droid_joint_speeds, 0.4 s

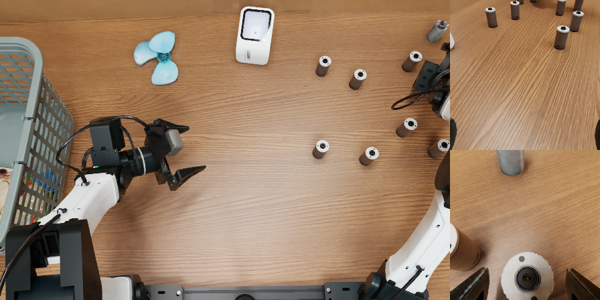R joints -23 128 81 4 0 0, 524 -478 43, 67 -29 -68, -40 -92 0, 53. L joints 5 89 36 0 63 50, 311 123 126, 34 -87 -36, -93 -37 2, 94. Camera 33 29 902, 33 3 -94, -1 -100 -4

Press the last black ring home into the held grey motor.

[0.00, -0.19, 0.05, -0.29, 0.01, 0.00, 0.00, 0.00, 0.00, 0.00, 0.00, 0.00, 0.00, 0.00]
